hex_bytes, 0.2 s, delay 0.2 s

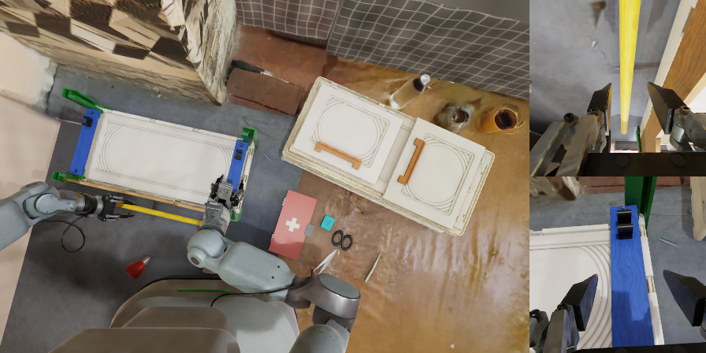R -128 1011 82, 15 71 69, 98 0 -22, 68. L -493 1062 -27, 48 87 -11, 22 1 98, 37. Camera 1137, -2 100 9, 100 2 0

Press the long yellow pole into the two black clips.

8008008008008008005427F68018B97F77FA7F5A44
